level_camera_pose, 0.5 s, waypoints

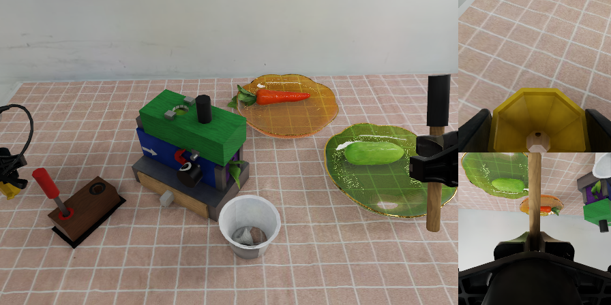R 224 263 266, -12 54 83, -99 0 -15, 13. L -418 413 379, -27 61 74, 92 -6 38, 56. Camera 529, -2 71 70, 100 3 0
R556566317488554583401500485013 L396603345473561574592494538056

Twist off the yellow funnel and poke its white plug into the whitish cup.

R556565316487554583401500485000 L394612346474558577595499533015
